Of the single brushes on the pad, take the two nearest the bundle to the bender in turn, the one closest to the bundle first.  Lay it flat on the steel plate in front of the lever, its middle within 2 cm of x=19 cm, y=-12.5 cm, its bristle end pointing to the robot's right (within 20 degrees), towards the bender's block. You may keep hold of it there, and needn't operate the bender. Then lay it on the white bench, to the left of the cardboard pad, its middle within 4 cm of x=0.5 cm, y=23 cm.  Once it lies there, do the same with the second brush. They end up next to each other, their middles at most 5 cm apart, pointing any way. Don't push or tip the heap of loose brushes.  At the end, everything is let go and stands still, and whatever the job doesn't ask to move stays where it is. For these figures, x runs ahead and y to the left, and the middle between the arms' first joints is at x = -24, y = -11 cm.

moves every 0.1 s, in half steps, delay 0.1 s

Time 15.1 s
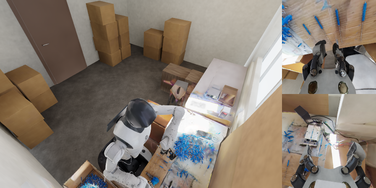C544 R546839295574557463455500411121e436834351 L558873404500600500424500435020e591766462

L448502399501448497500e476476358
L454502404502448495500e471488373
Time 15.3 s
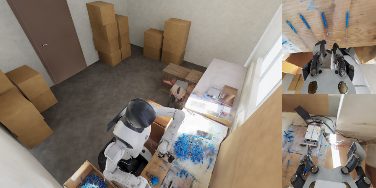C544 R546839295574557463455500411121e436834351 L552873396498600499434498425020e590767452

L464502419502458495500e470498402
L472500438501470496500e475502428
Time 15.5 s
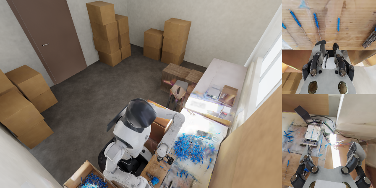C544 R546839295574557463455500411121e436834351 L548874388499600500447500415020e588766442

L488498466497488499500
L501500491
